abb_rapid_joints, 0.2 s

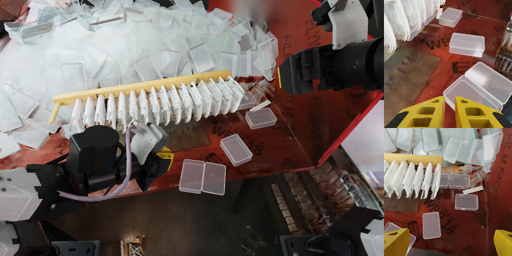R joints 31 54 73 -60 13 9, 238 -208 314, 74 20 -64, 27 -96 2, 74. L joints -50 65 13 28 5 0, 199 52 104, 52 -75 -41, -81 -58 3, 7. Camera -90 6 554, 64 -2 -77, -3 -100 1
T_ROB_R: MoveAbsJ [31.2,53.9,72.9,-60.0,12.5,9.0], vmax, fine, tool0;
T_ROB_R: g_MoveTo 74.4;
T_ROB_L: MoveAbsJ [-50.1,65.3,13.0,28.0,5.1,0.0], vmax, fine, tool0;
T_ROB_L: g_MoveTo 7.5;

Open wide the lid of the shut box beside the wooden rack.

T_ROB_R: MoveAbsJ [33.8,52.1,65.7,-56.5,13.8,11.3], vmax, fine, tool0;
T_ROB_R: g_MoveTo 73.6;
T_ROB_L: MoveAbsJ [-50.8,71.9,12.2,35.1,6.5,1.4], vmax, fine, tool0;
T_ROB_L: g_MoveTo 0.0;
